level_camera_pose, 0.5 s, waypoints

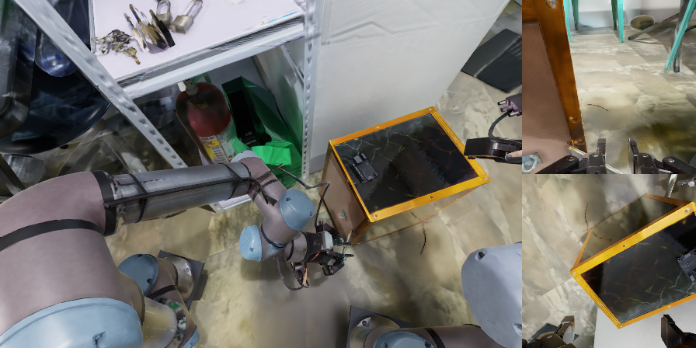R 357 444 217, 13 89 44, -97 1 26, 88. L 142 785 115, 79 62 2, 3 0 -100, 26. Camera 1061, -12 90 42, 99 13 0
R589611304513589544403501526088 L535696279579562502503500400026

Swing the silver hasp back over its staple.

R589611304513589545403501526088 L536697279579562502503500400000
